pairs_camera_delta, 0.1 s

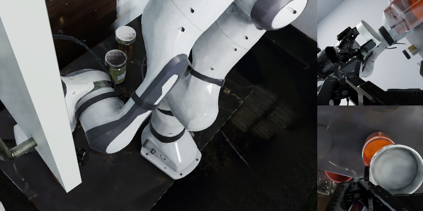R -258 140 849, -16 48 86, 90 42 -6, 78. L -408 113 853, 98 -1 18, -18 -10 98, 88. Camera 1004, 15 -50 -85

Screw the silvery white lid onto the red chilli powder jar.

R: position x=-26 y=-8 z=+1 rotation rx=-0.9 ry=-5.2 rz=-8.2 grip=-40 | L: position x=+0 y=+1 z=-1 rotation rx=+7.2 ry=+0.0 rz=+1.3 grip=+1
